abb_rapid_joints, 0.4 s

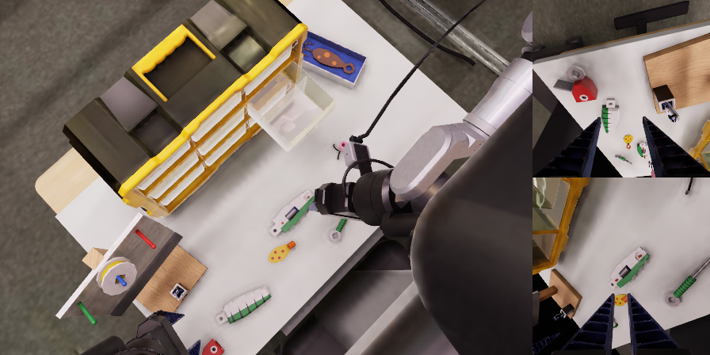R joints -32 -47 93 -116 11 54 70, 195 -72 102, 42 28 -86, -66 -56 -50, 19. L joints -15 66 -54 -97 73 42 -14, 205 262 87, -1 -28 -96, 98 -18 5, 55. Camera 178 82 1016, 14 -14 -98, -71 -71 0
T_ROB_R: MoveAbsJ [-32.2,-47.4,92.6,-116.3,11.5,54.0,69.5], vmax, fine, tool0;
T_ROB_R: g_MoveTo 18.7;
T_ROB_L: MoveAbsJ [-15.5,65.6,-54.1,-97.4,72.9,42.2,-14.1], vmax, fine, tool0;
T_ROB_L: g_MoveTo 54.6;

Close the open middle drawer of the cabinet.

T_ROB_R: MoveAbsJ [-22.9,-54.9,93.7,-112.3,50.6,48.1,68.0], vmax, fine, tool0;
T_ROB_R: g_MoveTo 17.6;
T_ROB_L: g_MoveTo 55.0;
